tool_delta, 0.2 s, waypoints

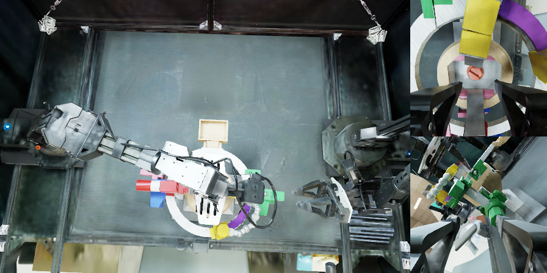R 241 840 68, -100 1 7, 5 78 62, 45. L 7 785 78, 7 100 0, -8 1 -100, 44. Camera 1008, 0 96 27, 100 0 0

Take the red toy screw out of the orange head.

L497493490499502500501
